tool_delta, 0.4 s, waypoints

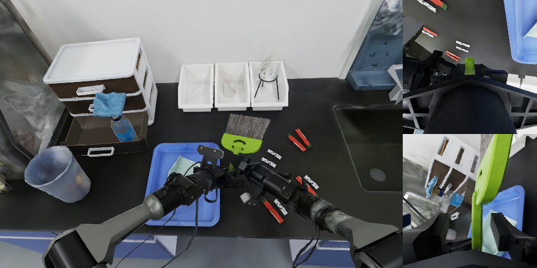R 49 667 380, -69 17 70, 45 86 23, 54. L 27 689 349, 54 66 52, -83 31 47, 14. Camera 852, -7 81 59, 100 9 0

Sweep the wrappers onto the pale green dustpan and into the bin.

R505498508499502499501 L496498503502498498486
